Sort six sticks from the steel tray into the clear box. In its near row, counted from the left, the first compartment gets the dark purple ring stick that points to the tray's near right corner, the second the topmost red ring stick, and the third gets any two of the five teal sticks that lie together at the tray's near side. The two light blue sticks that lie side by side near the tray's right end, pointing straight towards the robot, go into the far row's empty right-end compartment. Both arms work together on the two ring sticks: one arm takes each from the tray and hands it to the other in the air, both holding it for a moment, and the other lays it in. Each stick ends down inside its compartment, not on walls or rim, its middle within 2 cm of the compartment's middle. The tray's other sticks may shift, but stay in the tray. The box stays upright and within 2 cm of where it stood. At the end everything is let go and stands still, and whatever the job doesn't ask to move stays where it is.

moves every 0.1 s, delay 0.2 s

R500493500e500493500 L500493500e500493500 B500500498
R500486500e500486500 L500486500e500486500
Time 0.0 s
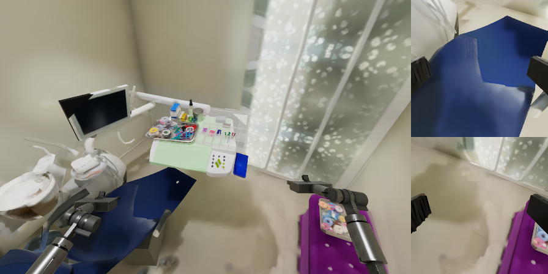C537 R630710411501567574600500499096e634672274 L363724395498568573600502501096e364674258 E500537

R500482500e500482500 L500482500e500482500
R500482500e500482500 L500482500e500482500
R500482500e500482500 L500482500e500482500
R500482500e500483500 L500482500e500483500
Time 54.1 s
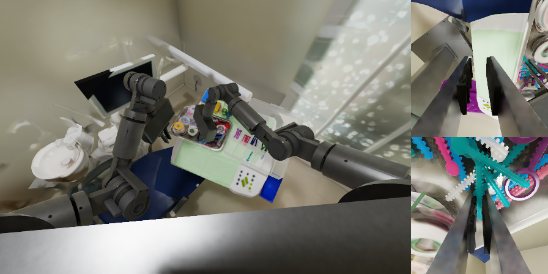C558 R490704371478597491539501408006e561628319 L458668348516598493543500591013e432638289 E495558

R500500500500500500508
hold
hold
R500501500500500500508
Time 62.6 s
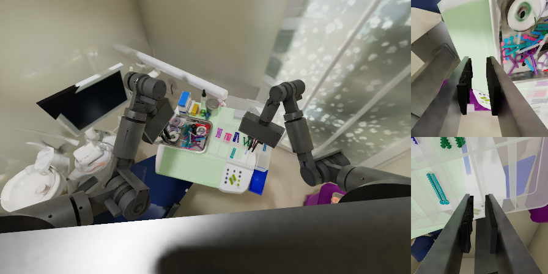C558 R551689343489598483584500445011e597660303 L457672346516598493543500590013e431641287 E495558

B505501476
B505501477
B505501477
B504501477
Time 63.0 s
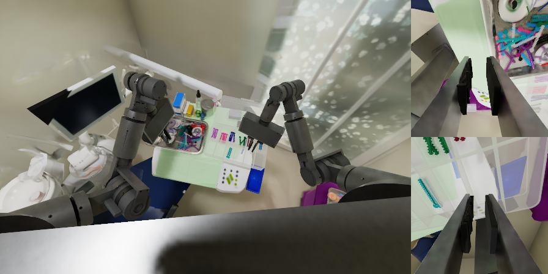C558 R550685349488598483583500445011e596656309 L456667353516598492544500590013e430637294 E495558

B504501477
B504501476
B504501476
B505501476
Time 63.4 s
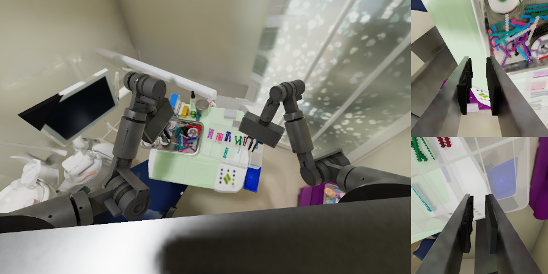C558 R550685349489598483584500445011e596656309 L456667352516598493544500590013e429637293 E495558

B505501477
B505501477
B504501483
B503501488
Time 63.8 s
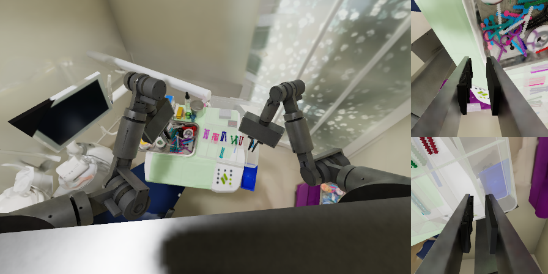C558 R550685349488598483583500445011e596656309 L456667353516598492544500590013e430637294 E495558

B502502493
hold
hold
hold
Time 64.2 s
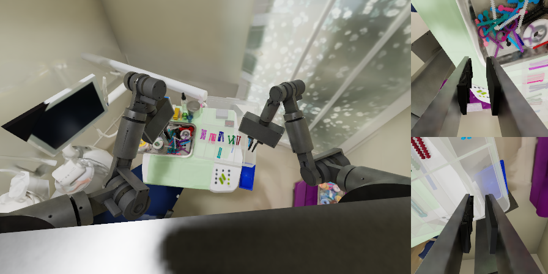C558 R551684348489598483584500445011e597655308 L457666351516598493543500590013e431635292 E495558

hold
hold
R493498501500506500504 L503504500
R486496502500512500500 L505508501500502501500
R476494504500520500500 L509513501500503502500
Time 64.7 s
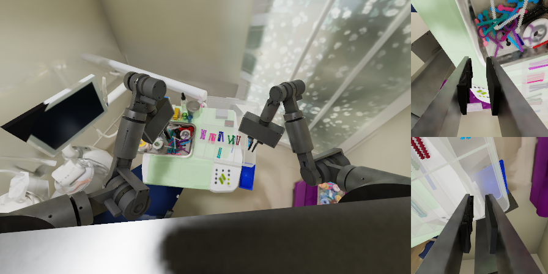C558 R550684348488598483583500444012e596655308 L457666351516598493543500590013e430636292 E495558

R468492506500527499500 L512517502501504502500e486508504
R464490506500531499500 L515522502501505502500e483509506
R462490506500533500500 L516526503501506503500
R461490506500532500500 L518526503501507503500
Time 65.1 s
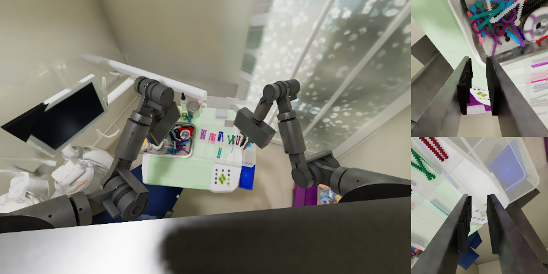C558 R538680351484598490552499415015e584652304 L463674352513599493549500587013e428637292 E495558

R461489506500532499500 L518525503501507502500
R463489505501531499500 L516522502501505502500e490501508
R464490505501529500500 L513519501501504502500e487501511
R473493503500521500500 L507514503501503502500
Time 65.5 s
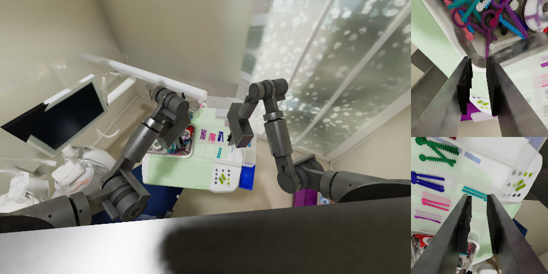C558 R524677354483598498510500400015e570647300 L470683353510599494556500583013e427637293 E495558

R481495502500514500500 L506509502501503502500
R491498501500507500500e498498503 L503505500
R497499499e504501505 Le494501504
Le494501504
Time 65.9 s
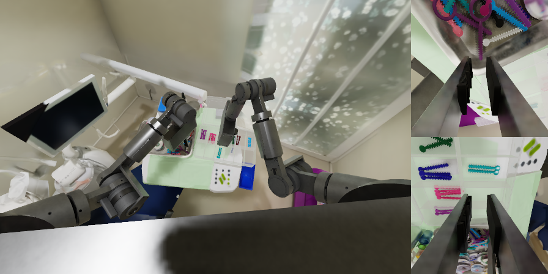C558 R514674356483599503481500402015e561642296 L473688354507600495560500580013e424637296 E495558

hold
hold
hold
hold
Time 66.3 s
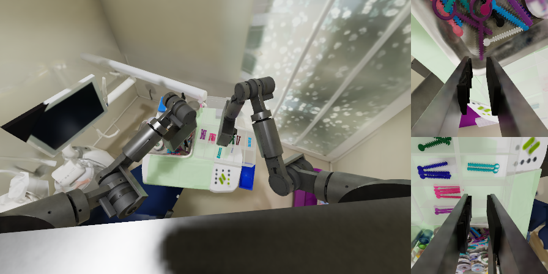C558 R513674356483599504480500402015e562642297 L473688353507600495560500580013e423637296 E495558

hold
L499505502498499497500
L498510503497499495500
L495517505495499493500
L493522505493499491500e476506512
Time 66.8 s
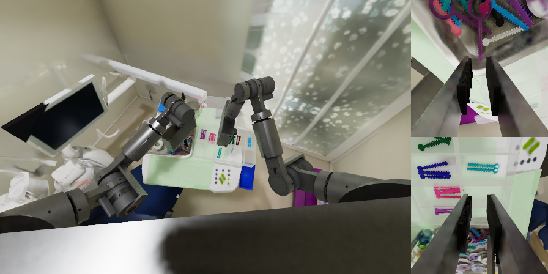C558 R513674356483599504480500402015e562642297 L473690354510599493559500580013e422638297 E495558

L494520504495499493500e477505512
L494518504497499496500
L497513502
L499509500
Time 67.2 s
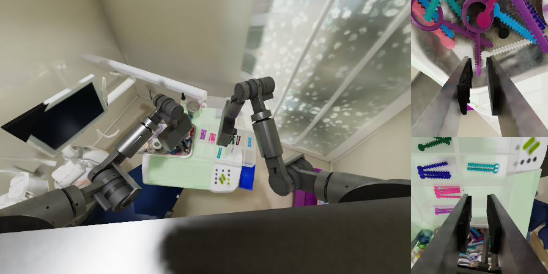C558 R513674356483599504480500402015e562642297 L471699356521597485558499581013e414640300 E495558

L500504499
Le495500503
Le495500504
L499501501
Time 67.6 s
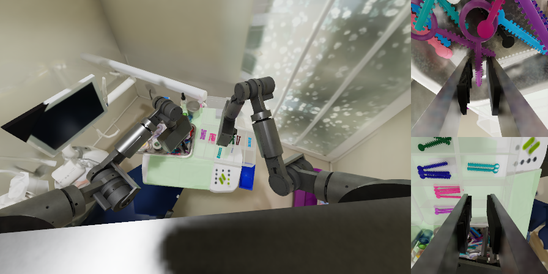C558 R513674356483599504480500402015e562642297 L471701356522596485558500581013e413640300 E495558

hold
hold
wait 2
L500501500500500501495
L500500500500500501495
